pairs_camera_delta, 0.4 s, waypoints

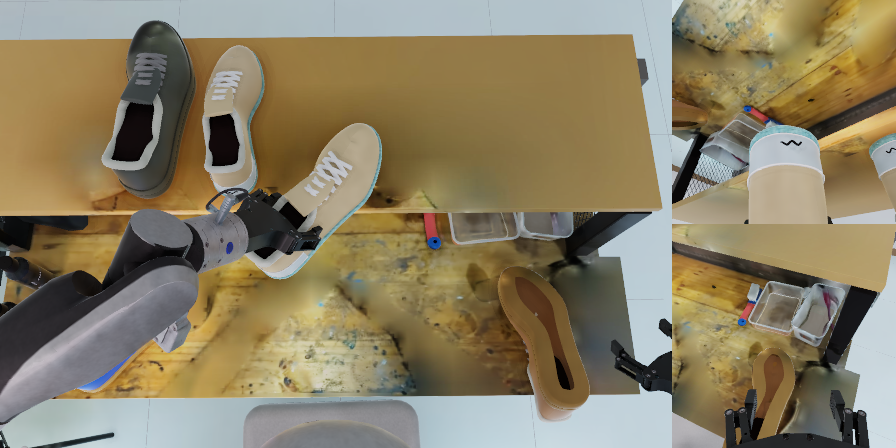R 423 160 836, -31 -54 78, 93 -36 12, 69. L -57 -9 785, 46 -16 87, -75 -60 28, 65. Camera 1118, 0 -31 -95

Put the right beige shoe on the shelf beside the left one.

L: position x=+4 y=-113 z=+34 rotation rx=-2.4 ry=-11.5 rz=-23.9 grip=-41
